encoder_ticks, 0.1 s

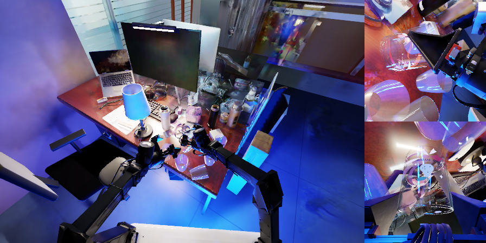R joints 38 117 97 -20 4 38, 460 47 137, 63 42 -65, -13 88 45, 76. L joints -16 70 51 -10 23 -41, 348 127 197, 65 -60 -46, -11 -68 73, 87. Camera -52 56 846, 69 4 -73, 6 -100 0
2481,3374,3153,1821,2099,2485,76,1862,2849,2628,1936,2307,1578,87

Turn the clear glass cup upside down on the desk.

2469,3289,3047,1951,2053,2583,50,1877,2853,2578,2062,2363,1471,87
